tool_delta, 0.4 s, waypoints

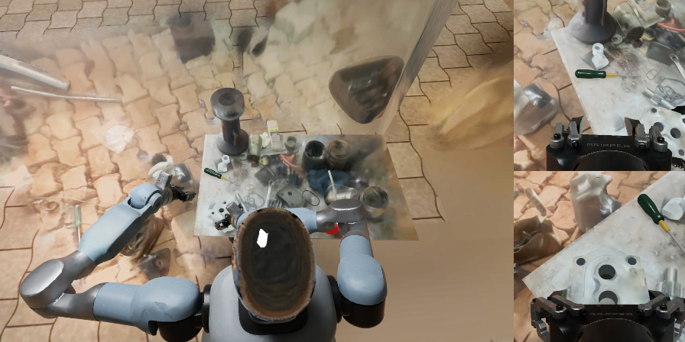R -170 1308 553, -43 78 46, 72 0 69, 103. L -303 1151 595, 25 82 51, 89 1 -45, 59. Camera 1370, -1 86 51, 100 2 0

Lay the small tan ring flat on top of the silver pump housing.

R489519425499497498489 L518525541491497514501
